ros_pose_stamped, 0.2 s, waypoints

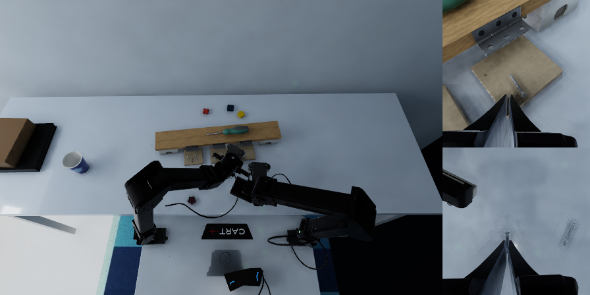R 160 -110 38, 42 -5 -90, -9 -100 2, 3. L 309 -53 21, 68 -44 -59, -55 -83 -2, 3. Camera -145 6 933, 49 1 -87, 1 -100 -1
right_pose: {position: {x: 0.1603, y: -0.1103, z: 0.0384}, orientation: {x: 0.975, y: -0.041, z: 0.218, w: 0.017}}
right_gripper: {position: 0.0034}
left_pose: {position: {x: 0.3085, y: -0.0529, z: 0.0209}, orientation: {x: 0.851, y: -0.262, z: 0.437, w: 0.123}}
left_gripper: {position: 0.0028}

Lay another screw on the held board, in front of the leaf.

right_pose: {position: {x: 0.1594, y: -0.1114, z: 0.0403}, orientation: {x: 0.975, y: -0.045, z: 0.217, w: 0.018}}
right_gripper: {position: 0.0009}
left_gripper: {position: 0.0016}
